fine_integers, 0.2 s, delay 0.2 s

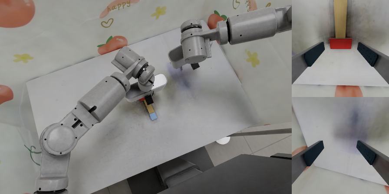R 451 -240 84, 0 -24 -97, -1 97 -24, 79. L 405 -1 40, 7 0 -100, 0 100 0, 78. Camera 216 73 833, 22 -9 -97, -39 -92 0
45118,-23980,8445,-193,31156,-3841,7914,40528,-135,3970,-54,30731,-8,7799

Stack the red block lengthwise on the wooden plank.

45117,-23979,8445,-193,31156,-3841,7894,40723,-35,2016,-18,30704,-24,7754
